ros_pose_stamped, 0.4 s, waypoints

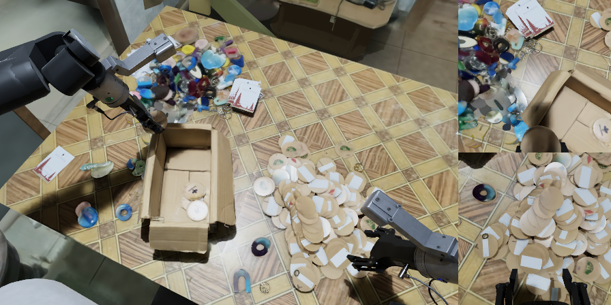R 381 -278 117, 15 41 -90, 94 -35 0, 62. L 467 268 158, 29 -17 -94, -51 -86 0, 53. Camera 151 -69 762, 45 19 -88, 39 -92 0
right_pose: {position: {x: 0.3811, y: -0.2775, z: 0.1172}, orientation: {x: -0.799, y: -0.557, z: -0.186, w: 0.130}}
right_gripper: {position: 0.0617}
left_pose: {position: {x: 0.4666, y: 0.2684, z: 0.1585}, orientation: {x: 0.951, y: -0.259, z: 0.165, w: 0.046}}
left_gripper: {position: 0.0533}

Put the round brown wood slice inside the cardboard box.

right_pose: {position: {x: 0.3804, y: -0.2780, z: 0.1164}, orientation: {x: -0.800, y: -0.556, z: -0.186, w: 0.129}}
right_gripper: {position: 0.0619}
left_pose: {position: {x: 0.4508, y: 0.2036, z: 0.0824}, orientation: {x: 0.883, y: -0.441, z: 0.145, w: 0.071}}
left_gripper: {position: 0.0131}
